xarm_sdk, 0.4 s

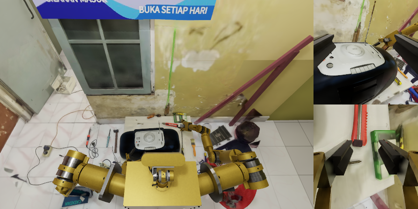R 614 -223 249, 51 28 -81, 86 -11 51, 43. L 268 143 497, 86 -50 -13, -45 -85 28, 87. Camera -183 32 1787, 56 -1 -83, -1 -100 1
right.set_servo_cartesian([613.8, -222.9, 249.1, 148.0, -17.2, 93.3])
right.set_gripper_position(403)
left.set_servo_cartesian([268.5, 143.2, 497.3, 115.7, -72.2, 35.1])
left.set_gripper_position(811)

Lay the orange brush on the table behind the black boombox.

right.set_servo_cartesian([609.6, -230.8, 255.0, 147.9, -17.1, 93.3])
right.set_gripper_position(393)
left.set_servo_cartesian([268.5, 143.2, 497.3, 115.3, -72.3, 35.5])
left.set_gripper_position(826)
